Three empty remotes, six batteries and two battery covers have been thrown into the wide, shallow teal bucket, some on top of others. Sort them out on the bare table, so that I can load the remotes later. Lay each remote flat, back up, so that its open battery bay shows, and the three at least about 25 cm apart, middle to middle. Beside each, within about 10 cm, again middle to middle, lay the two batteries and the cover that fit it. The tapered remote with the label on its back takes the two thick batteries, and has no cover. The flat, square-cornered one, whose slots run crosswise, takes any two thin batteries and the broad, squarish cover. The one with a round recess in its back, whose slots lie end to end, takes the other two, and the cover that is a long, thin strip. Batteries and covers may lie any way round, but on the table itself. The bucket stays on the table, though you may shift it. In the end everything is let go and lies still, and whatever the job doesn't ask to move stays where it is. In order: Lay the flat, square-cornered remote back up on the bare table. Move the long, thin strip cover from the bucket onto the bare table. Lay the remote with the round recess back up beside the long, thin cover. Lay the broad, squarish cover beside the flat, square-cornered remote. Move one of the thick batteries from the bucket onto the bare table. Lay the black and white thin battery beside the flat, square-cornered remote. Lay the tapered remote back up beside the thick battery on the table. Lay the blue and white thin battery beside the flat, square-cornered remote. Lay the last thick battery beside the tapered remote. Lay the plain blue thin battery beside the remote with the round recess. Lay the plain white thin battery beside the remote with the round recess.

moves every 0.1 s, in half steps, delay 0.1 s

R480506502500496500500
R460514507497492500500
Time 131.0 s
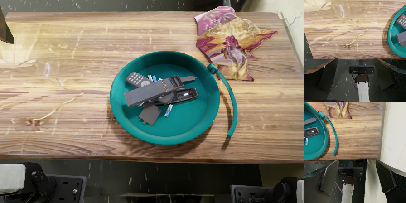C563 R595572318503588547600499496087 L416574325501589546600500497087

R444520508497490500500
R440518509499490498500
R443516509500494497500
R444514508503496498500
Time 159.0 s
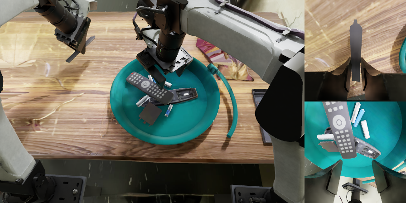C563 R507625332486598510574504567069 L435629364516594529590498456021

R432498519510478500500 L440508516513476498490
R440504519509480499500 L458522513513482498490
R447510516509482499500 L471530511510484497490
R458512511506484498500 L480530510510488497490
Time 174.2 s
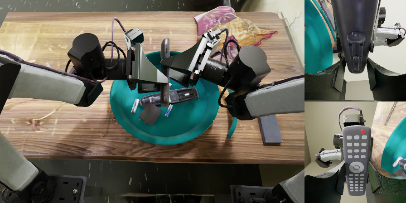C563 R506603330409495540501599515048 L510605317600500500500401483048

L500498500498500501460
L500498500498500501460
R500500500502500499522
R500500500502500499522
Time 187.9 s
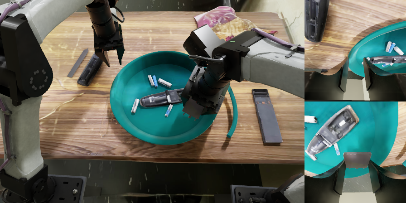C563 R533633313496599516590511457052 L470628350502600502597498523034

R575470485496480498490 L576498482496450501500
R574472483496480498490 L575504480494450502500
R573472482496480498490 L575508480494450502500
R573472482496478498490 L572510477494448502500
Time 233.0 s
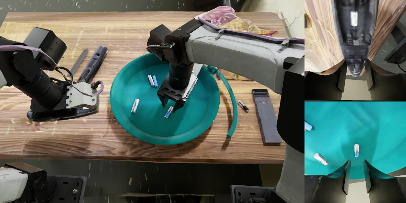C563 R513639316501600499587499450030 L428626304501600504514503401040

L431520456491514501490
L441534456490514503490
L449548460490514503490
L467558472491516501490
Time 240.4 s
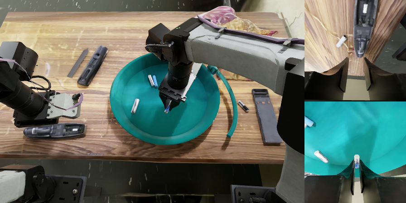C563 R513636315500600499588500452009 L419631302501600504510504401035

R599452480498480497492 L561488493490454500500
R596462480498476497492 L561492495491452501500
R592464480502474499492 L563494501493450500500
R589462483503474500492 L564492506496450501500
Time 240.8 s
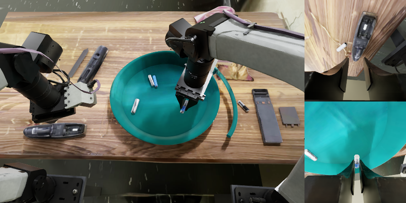C563 R527634312502600496591497459009 L431629304501600501528501404034

R583460489505474504492 L565492507497450500500
R581462496508474504492 L567494511498452501500
R580466494508474504492 L568494515498452501500
R580468494508474504492 L569496517500452500500
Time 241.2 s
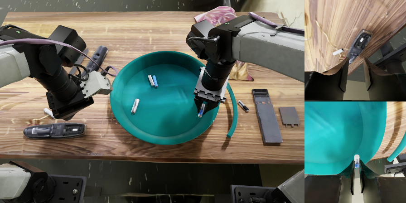C563 R539634310502600495594496467009 L441629306500600499547499412034

R578468495508472504492 L567494518500452500500
R578470495508472504492 L569494517502454499500
R578470495510472503492 L571494520502454499500
R580470494510472503492 L572496517500454500500
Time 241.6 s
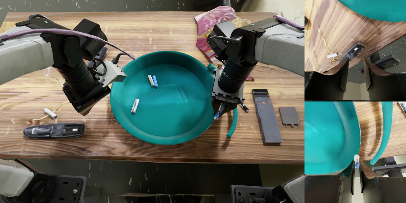C563 R550634308502600495597497475009 L452629310500600500564500423034

R580470494510472503492 L572496517500454500500
R580472494508472501492 L571496516498454501500
R579474492508472501492 L569496514498456501500
R580476491508472501492 L567496513497456502500
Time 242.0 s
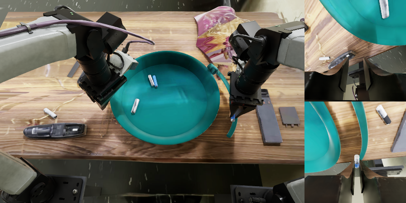C563 R561634307501600495599499484009 L464629315501600501578500438034

R579482492508472501492 L563496509495456504500
R577490494508472501492 L562496504495456504500
R565508495508474501492 L561498503494456505500
R554520496508478501492 L561502503494456505500
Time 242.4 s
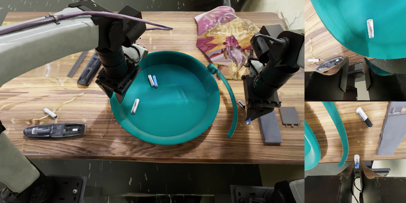C563 R572636305500600495600499492009 L476629319502600503589499455034

R534508503510482500492 L538504497494468505500
R521512509512486499492 L525516494494474505500
R515516514512490499492 L519524491494478505500
R513522508507492500492 L521530495494482505500
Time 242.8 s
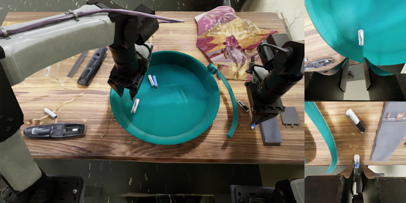C563 R575642304500600497600500498009 L481630320501600501595499468034

R513510508506494498492 L519522496495488504500
R513500508504496499492 L517520500498492501500
R512492506504496499492 L515516504
R512488503 L512520503
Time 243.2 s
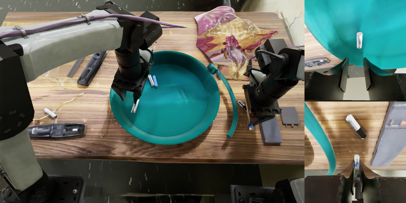C563 R575645305500600498600500499009 L483634320499600499596500473034

R513488501 L511524502
R513488498 L509528499
R512488499 L505530494
R509488499 L503532490
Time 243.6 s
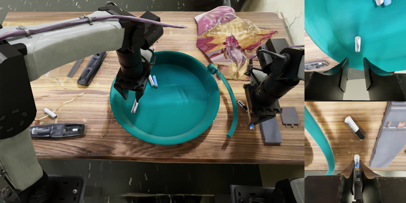C563 R576645306500600499600500500009 L484636321501600501597499474034

R504488499 L500528490
R502488499 L500522490
R502490499 L500518490
R501490502 L499516488
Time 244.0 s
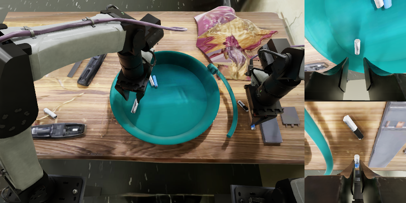C563 R576644305500600498600500501009 L484637322501600501597499474034

R501492502 L499516488
R501496504 L499514488
R501498504 L500508493
R502498506 L500504497
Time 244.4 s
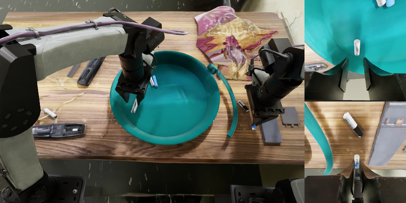C563 R576643305500600498600500501009 L484639320500600500596500474034

R501498504
hold
hold
hold
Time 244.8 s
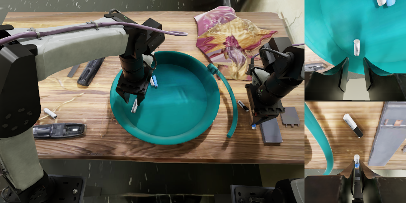C563 R577643305500600499600500501009 L484639320500600499596500474034

R500512500 L500514500
R498520501 L500524500
R498526501 L500532500500498500500
R500528500 L501526502
R500532500 L504520505
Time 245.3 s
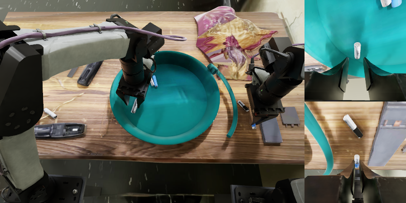C563 R577643306500600500600500501009 L484643319499600498597501474034

R499536496 L505516506
R500538493 L505516504
R500540490 L502518503
R500542490 L501520502
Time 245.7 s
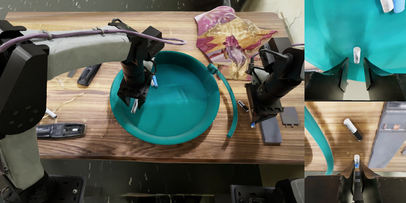C563 R577645307500600501600500501009 L484646320499600499597500474034

R500540490 L504516502
R500536493 L502510503
R500532493 L502504503
R499530491
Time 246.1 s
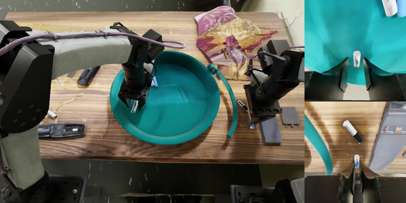C563 R577646307500600501600500501009 L484648320499600499597500475034

R500528490
R500528490
R500522490
R499512496
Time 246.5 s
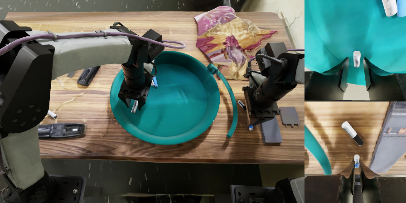C563 R577648306500600499600500501009 L484648320499600499597500475034

R500504500
R500502500500500500514 L500502500500500500466
R499502498500500500514 L499502498500500500466
R500500497500500500512 L497502500501500502483
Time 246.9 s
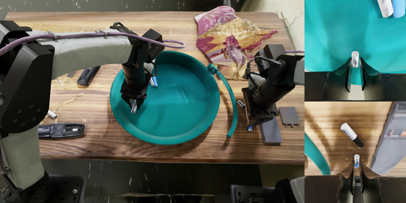C563 R577650306500600500600500501021 L485648320501600499597499475014

L496502501502500503487
L494502499502500503487
L494502499500500503487
L494500499
L494500499
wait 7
L497500500
L497500500
hold
L496502501
L496500501
R500478500 L497480500
R500458500 L497458500
R500438500 L497436500
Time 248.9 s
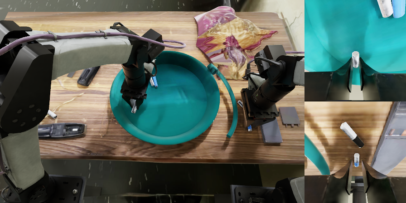C563 R577649305500600499600500501022 L485648320501600499597499475014

R499422506 L500414500
R499416506 L498398504
R500418500 L493390500
R500420493 L468398493503502500490
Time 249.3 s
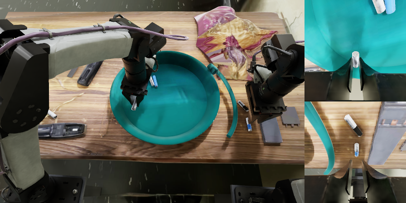C563 R577638306500600501600500501022 L486641321500600498597499474014

R500418493 L450404492504504499490
R500440493 L431420491504506499490
R500460493 L415440492503508500490
R500478490 L407460488500510503490
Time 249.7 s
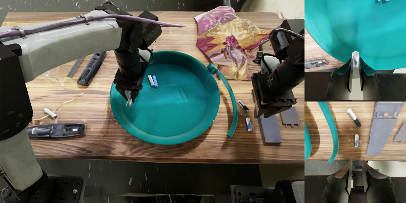C563 R577631306500600501600500501022 L482634320501600499597498474014

R499482496 L411468490500514503490
R500484500 L410468491503516500490
R500484503 L405468495504518499490
R499486506 L401468500508518497490
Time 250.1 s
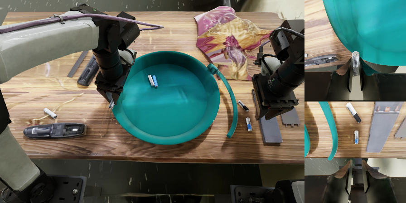C563 R577630305500600498600500501022 L466633316499600495596500471014

R499488506 L431468508509516496490
R500494503 L433472509510516497490
L427474508510518497490
L412476502510518497490
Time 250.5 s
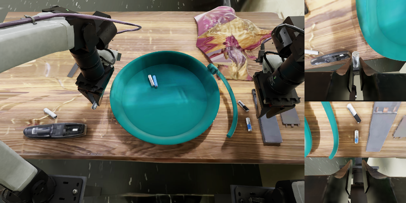C563 R577628305500600499600500501022 L455633316499600495594499467014

L429474507510514497490
L431474508510516497490
L427478508510518497490
L412482502509518499490
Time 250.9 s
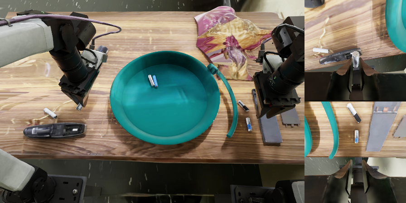C563 R577628305500600499600500501022 L443634315500600495593499464014

L430478506510516497490
L443486507510516497490
L447498509510518497490
L456518507509514499490
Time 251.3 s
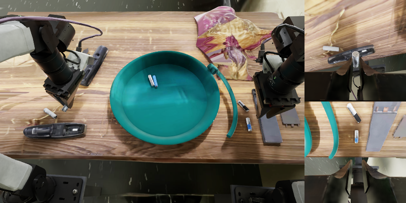C563 R577628305500600499600500501022 L433635314500600495592498460014

L465532510510510500490
L483540515512510499490
L489548518512508499490
L492550520510506500490
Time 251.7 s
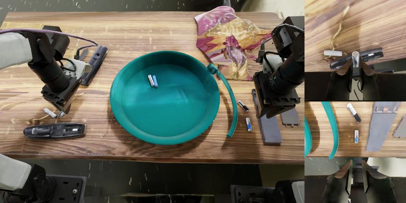C563 R577628305500600499600500501022 L430643313500600496591498458014

L492552523507506500490
L492530523509504499490
L494510522510504500490
L492494520510504500490
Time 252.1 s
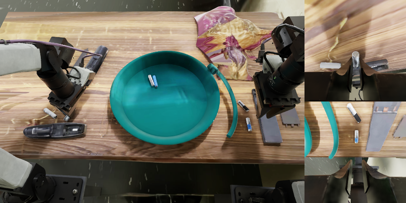C563 R577628305500600499600500501022 L430650313500600496590498457014

L493492517507502500490
L493492517507502500490
L493492517507502500490
L493492517507502500514
L495492516507502500514
L496494515507502500512
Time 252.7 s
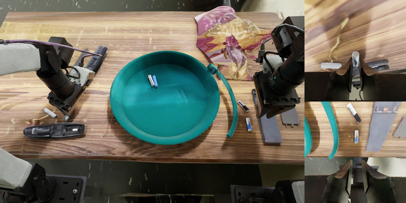C563 R577628305500600499600500501022 L429650314501600497590498457026

L499494508
L500494507
L501494504
L501464502
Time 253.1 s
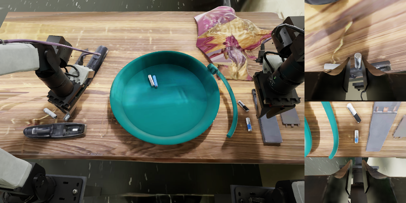C563 R577628305500600499600500501022 L429650315501600499590499456026

L502434499
L500408497
L501404487493500500500
L502414472487500502500
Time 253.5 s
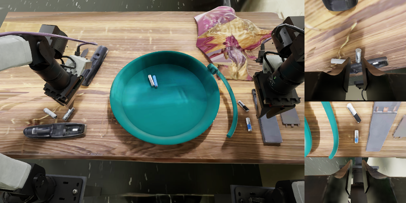C563 R577628305500600499600500501022 L429640320502600508590502456026

L517434465481506501537
L532444469481512501537
L550456481483518500522
L563468489486522501500
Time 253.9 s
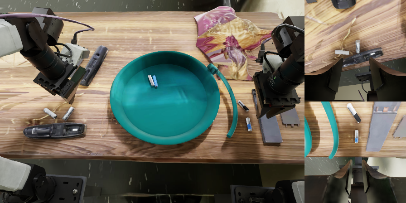C563 R577628305500600499600500501022 L433630321502600507587502452063

L566484492486522501500
L566500492483520500500
L571506496483522500500
L580506501483526500500
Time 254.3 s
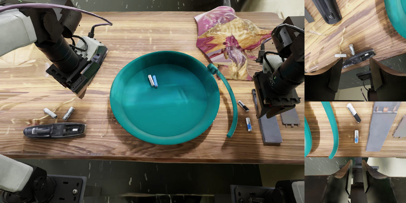C563 R577628305500600499600500501022 L443628324503600507580502440063

L586504507484528499500
L562506497486520501500
L561506495486520501500
L566506496484524499500
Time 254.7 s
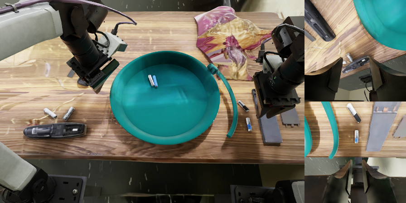C563 R577628305500600499600500501022 L454627329504600508572502431063

L585506505486530498500
L565510495484524499500
L563512491483524500500
L566512492484526502500
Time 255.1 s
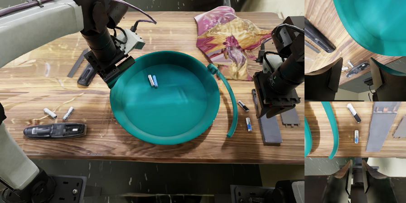C563 R577628305500600500600500501022 L465626334506599509563503422063

L584510501486530501500
L566512489484524502500
L562514490484524502500
L562514490482526503500
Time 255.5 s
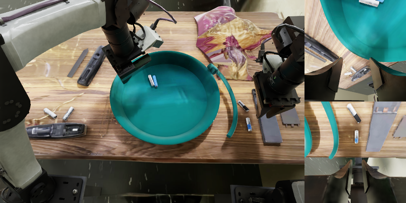C563 R577628305500600500600500501022 L476626338508599509552504415063

L578514498484530502500
L562518487482526503500
L555520480484524505500
L548520480482524506500
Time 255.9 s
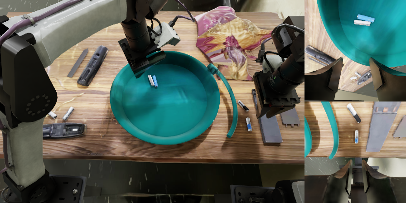C563 R577628305500600500600500501022 L487625343510599510541505409063

L558522488484526505500
L563530489484526505500
L541532475480520507500
L530544470480516507500
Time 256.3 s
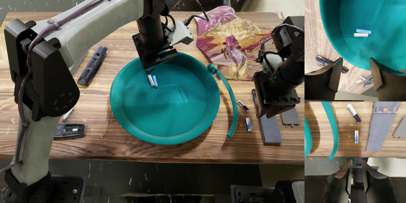C563 R577628305500600500600500501022 L497625347513599511531507405063

L521550468481514509500
L524554475483512507500
L521548475484510505500
L516546474484508505500
